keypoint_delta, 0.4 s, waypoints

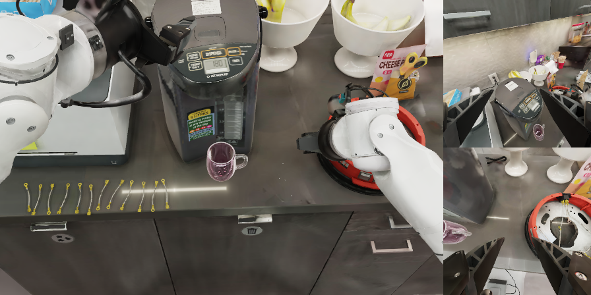R 204 755 532, -9 85 53, 99 2 14, 50. L -85 379 487, 43 33 84, 85 18 -50, 88. Camera 869, 0 82 57, 100 0 0

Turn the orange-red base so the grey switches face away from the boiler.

R527478557524525455505522447
